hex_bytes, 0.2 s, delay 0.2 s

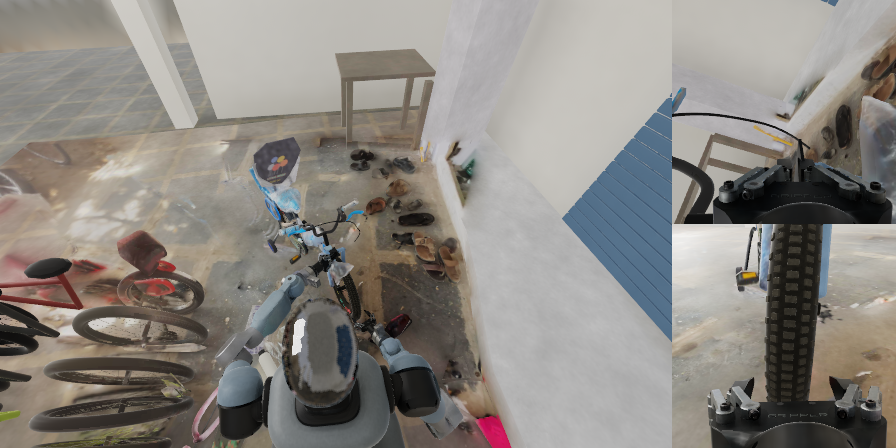R 84 1430 614, -45 47 76, 86 -1 51, 78. L -24 1125 809, 66 18 73, 13 93 -34, 8. Camera 1670, -2 74 67, 100 3 0

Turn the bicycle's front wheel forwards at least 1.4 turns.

9088047BE80F84082D3FB80080080080E8027F7FFF
